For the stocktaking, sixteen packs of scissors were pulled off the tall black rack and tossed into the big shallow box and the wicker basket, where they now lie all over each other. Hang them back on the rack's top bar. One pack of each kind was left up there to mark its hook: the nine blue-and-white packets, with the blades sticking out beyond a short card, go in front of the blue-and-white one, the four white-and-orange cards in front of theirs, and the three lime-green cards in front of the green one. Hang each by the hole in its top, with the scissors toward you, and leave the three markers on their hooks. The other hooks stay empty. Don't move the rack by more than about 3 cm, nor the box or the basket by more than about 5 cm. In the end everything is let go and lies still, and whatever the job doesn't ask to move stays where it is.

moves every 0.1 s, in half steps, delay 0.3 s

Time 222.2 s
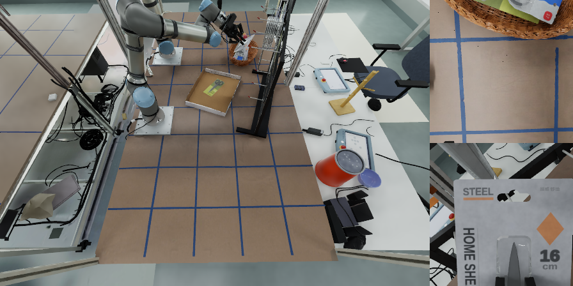C561 R545663526580556480449549429016 L503663617500600500500500400088

R537422541455484471490
R537422541453486471490
R537422541453486471490
R537422539454488473490
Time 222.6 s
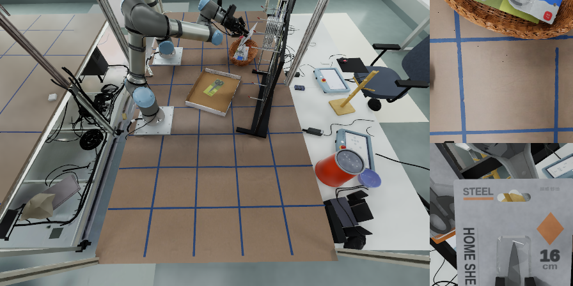C561 R549653531588542478461540417016 L503663617500600500500500400088

R535424539454490473490
R535424539452492473490
R535424541452494473490
R535424541452494473490
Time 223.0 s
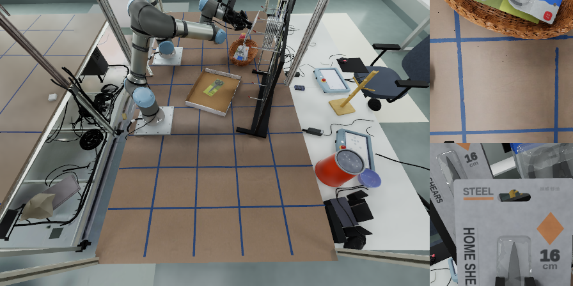C561 R554643536594526477470527409016 L503663617500600500500500400088

R533428539456496473490
R531434535458498475490
R522454526470500483490
R514472518480500488490
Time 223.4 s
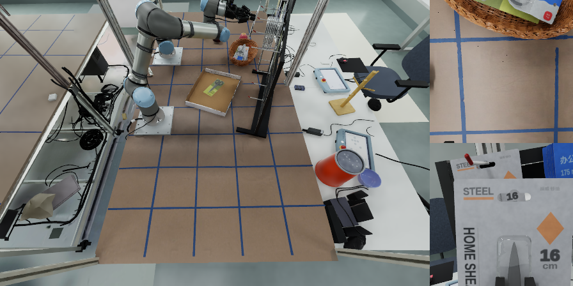C561 R558634541597510476475512404016 L503663617500600500500500400088

R508486510488500494490
R504496506494500498490
R502500504
R500502504
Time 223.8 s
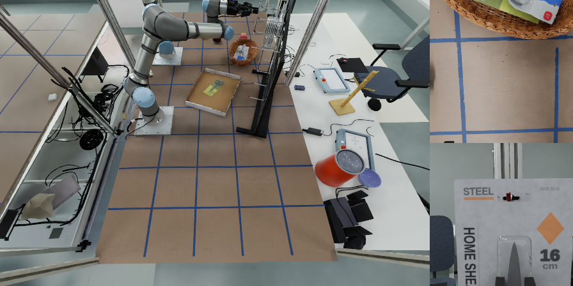C561 R561628544597500476476502403016 L503663617500600500500500400088

R500504502
hold
hold
hold
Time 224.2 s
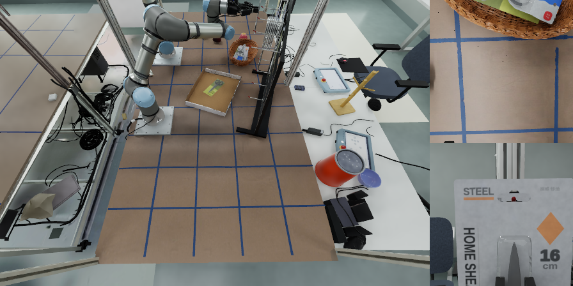C561 R561627544597500476476500403016 L503663617500600500500500400088

hold
R510502496
R522504494
R528504492
R532502489
R530502491
R526504492
R526506492
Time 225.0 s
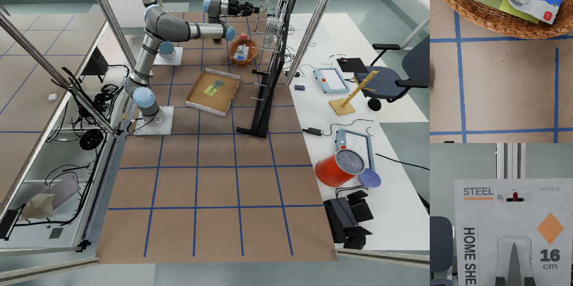C561 R563628544597500476476500403016 L503663617500600500500500400088

R524508492
R524508492
R526504492
R532502489500502498490
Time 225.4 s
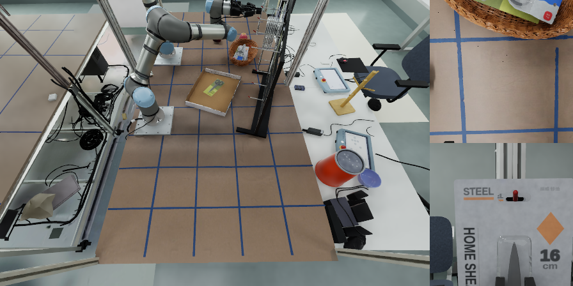C561 R566629543597500476476500403016 L503663617500600500500500400088

R538500489
R542500487500504498490
R544500487
R542500487500506500490
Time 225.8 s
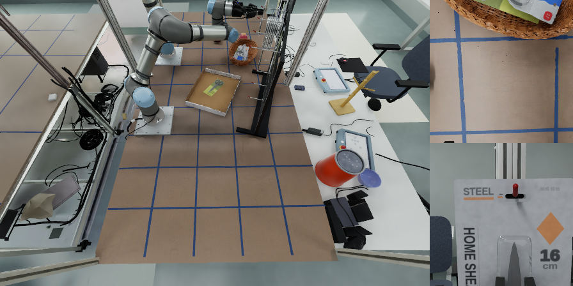C561 R569630542597500476476500403016 L503663617500600500500500400088

R540500487
R536498487
R534498487
R530498487
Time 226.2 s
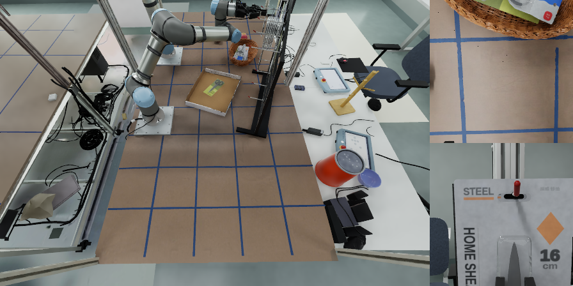C561 R574630541597499474474500403016 L503663617500600500500500400088

R528498490500502500490
R524498492
R522498494
R520498494
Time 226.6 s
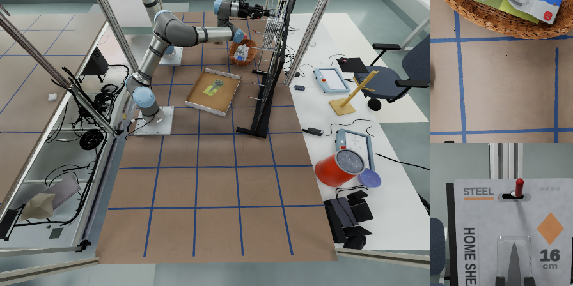C561 R578630539596500473473500404016 L503663617500600500500500400088

R518498494
R518498494
R516498494
R514498494
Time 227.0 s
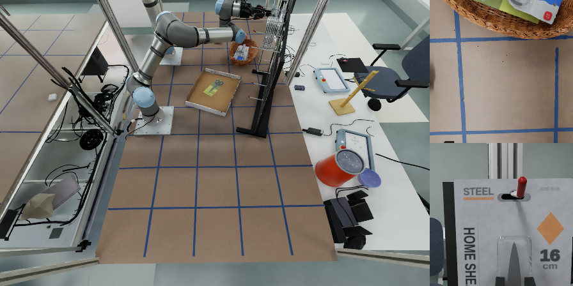C561 R580630539596500472472500404016 L503663617500600500500500400088

R514498496
R512498496
R512498496
R510498496
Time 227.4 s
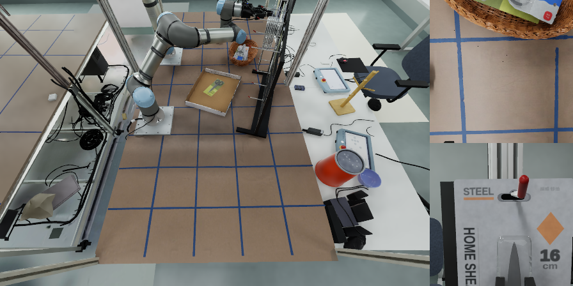C561 R582630538596500472472500404016 L503663617500600500500500400088

R510498496
R510498496
R510498496
R510498496
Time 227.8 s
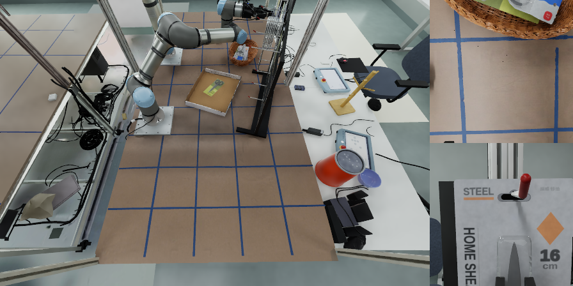C561 R583630538596500472472500404016 L503663617500600500500500400088

R510498496
R510498496
R510498496
R510498496
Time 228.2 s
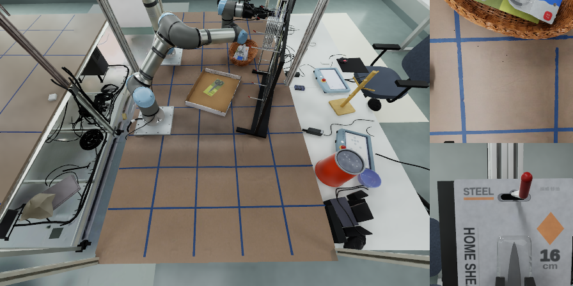C561 R584631538596500472472500404016 L503663617500600500500500400088

R508498496
R506498498
R504498498
hold
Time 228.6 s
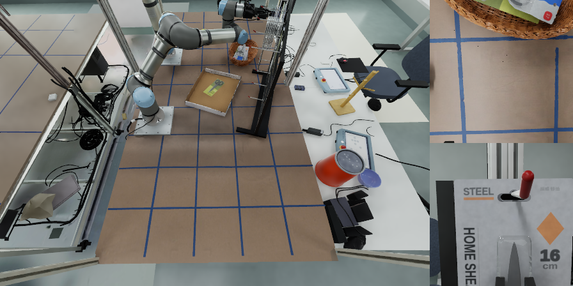C561 R585631537596500472472500404016 L503663617500600500500500400088

hold
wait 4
R500502500500502500516
R500502500500502500516
R498504500500502500516
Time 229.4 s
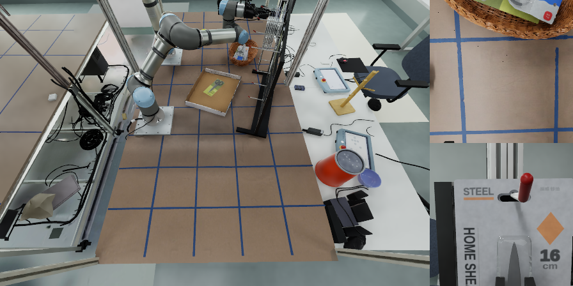C561 R586630537596500472472500404016 L503663617500600500500500400088

R494504502500500500516
R494502504500500500514
R494502504
R496500502
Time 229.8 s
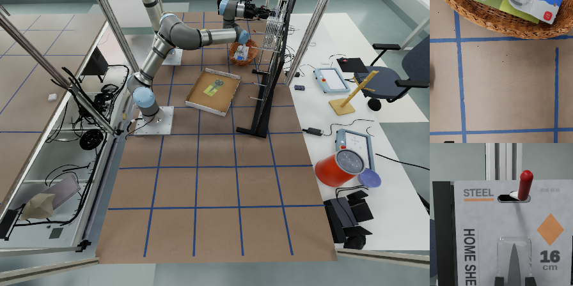C561 R586631537596500472472500404032 L503663617500600500500500400088

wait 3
R484498506504500500500
R446500517510498506500
R395500530518498510500
R343504535524500516500
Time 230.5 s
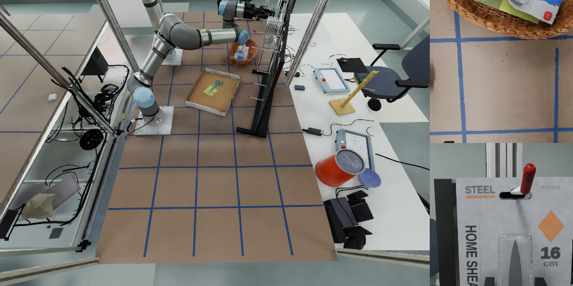C561 R585631537596500472472500404031 L503663617500600500500500400088

R305508533526502518500
R294510524526502518500
R322510511522502516500
R374508504514502510500
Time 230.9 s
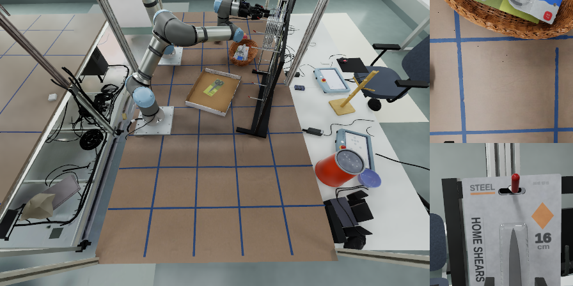C561 R572632541596506472472506404031 L503663617500600500500500400088

R422506499508502506500
R460502499
R480500498
R492500498
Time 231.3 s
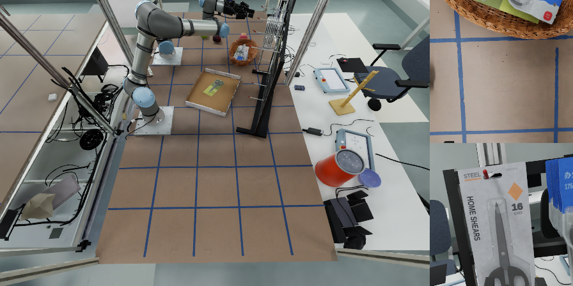C561 R552633543595514472471513405031 L503663617500600500500500400088

R496498498
hold
hold
hold
